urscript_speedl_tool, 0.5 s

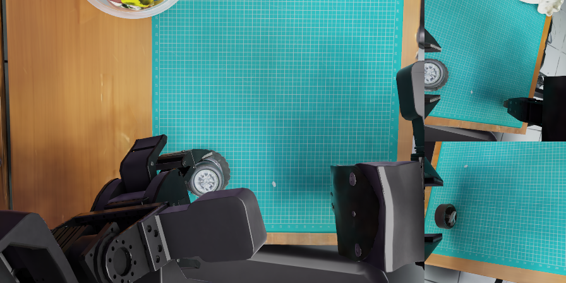R 183 648 -139, -19 97 -15, 98 20 5, 55. L 5 612 -117, 48 87 13, 25 1 -97, 52. Camera 712, 2 99 -12, 100 -2 0

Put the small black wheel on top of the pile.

speedl(in_tool([0.005, 0.008, 0.036, 0.00, 0.00, -0.02]), a=5) # right
rq_move(118) # right
speedl(in_tool([0.010, -0.002, -0.033, 0.00, 0.00, 0.00]), a=5) # left
rq_move(129) # left
